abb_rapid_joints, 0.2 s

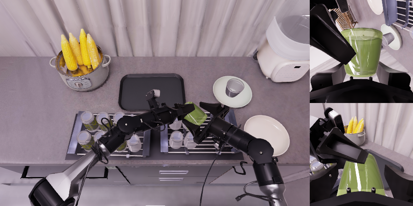R joints 3 64 -59 65 44 109, 313 -140 281, 68 67 -30, 70 -71 0, 85. L joints -41 99 -86 -78 24 20, 335 -114 274, 41 -89 -20, 35 36 -86, 59. Camera 10 -11 859, 51 1 -86, -1 -100 -1
T_ROB_R: MoveAbsJ [2.7,64.5,-59.3,64.6,44.4,109.0], vmax, fine, tool0;
T_ROB_R: g_MoveTo 84.6;
T_ROB_L: MoveAbsJ [-41.2,98.6,-86.0,-78.2,24.3,19.7], vmax, fine, tool0;
T_ROB_L: g_MoveTo 58.8;

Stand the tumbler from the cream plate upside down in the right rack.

T_ROB_R: MoveAbsJ [-7.0,60.1,-57.8,64.5,55.4,108.4], vmax, fine, tool0;
T_ROB_R: g_MoveTo 85.8;
T_ROB_L: MoveAbsJ [-40.8,98.3,-87.7,-77.8,24.5,20.3], vmax, fine, tool0;
T_ROB_L: g_MoveTo 45.4;
